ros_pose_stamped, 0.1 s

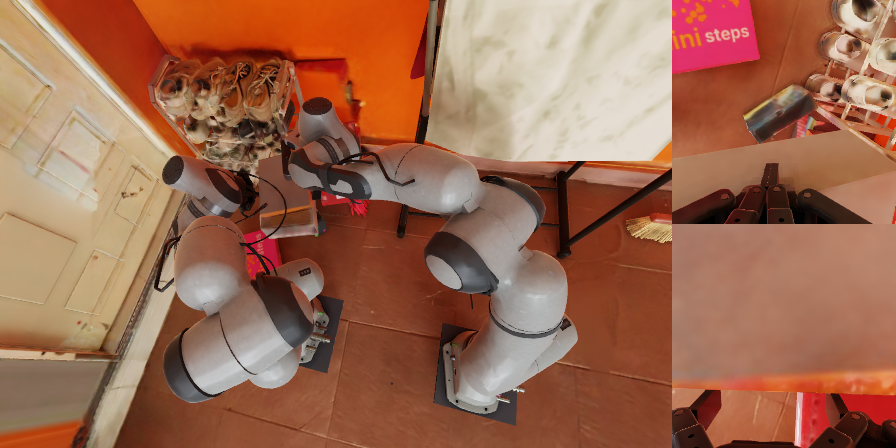R 375 300 432, -7 20 -98, 94 35 1, 88. L 306 477 446, 36 -9 -93, 89 33 32, 0. Camera -106 -2 1326, 37 20 -91, 24 -96 -12
right_pose: {position: {x: 0.3750, y: 0.3005, z: 0.4324}, orientation: {x: -0.568, y: -0.816, z: -0.064, w: 0.086}}
right_gripper: {position: 0.0881}
left_pose: {position: {x: 0.3059, y: 0.4768, z: 0.4462}, orientation: {x: 0.574, y: 0.796, z: 0.069, w: 0.178}}
left_gripper: {position: 0.0000}

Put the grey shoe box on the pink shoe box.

right_pose: {position: {x: 0.3449, y: 0.3368, z: 0.4355}, orientation: {x: -0.560, y: -0.820, z: -0.072, w: 0.097}}
right_gripper: {position: 0.0880}
left_pose: {position: {x: 0.2856, y: 0.4848, z: 0.4473}, orientation: {x: 0.575, y: 0.794, z: 0.060, w: 0.188}}
left_gripper: {position: 0.0001}
